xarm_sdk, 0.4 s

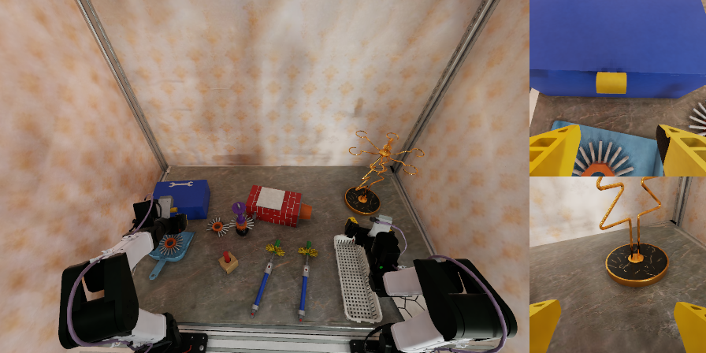R 368 -317 109, 96 -12 -25, -16 -98 -13, 93. L 373 396 95, 72 5 -69, 10 -99 3, 62. Camera -86 24 823, 69 3 -72, 4 -100 -1
right.set_servo_cartesian([368.1, -316.5, 108.8, -151.8, -73.8, -36.5])
right.set_gripper_position(850)
left.set_servo_cartesian([373.0, 395.9, 94.8, 177.5, -46.0, 7.7])
left.set_gripper_position(567)

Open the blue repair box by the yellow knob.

right.set_servo_cartesian([368.1, -316.6, 108.9, -151.7, -73.8, -36.5])
left.set_servo_cartesian([374.6, 401.7, 114.7, 179.9, -51.2, 5.4])
left.set_gripper_position(571)
